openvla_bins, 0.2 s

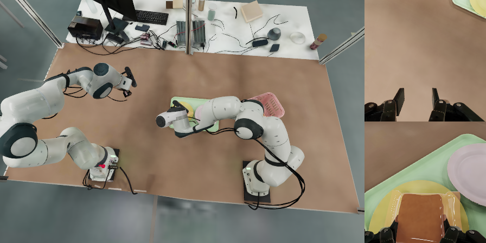R -2 -68 1314, 35 -20 92, 76 64 -15, 64. L -357 -209 1165, 6 10 99, 44 89 -12, 46. Camera 1266, 1 -35 -94

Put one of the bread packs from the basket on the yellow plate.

128 128 128 128 128 128 69 128 128 128 128 128 128 134
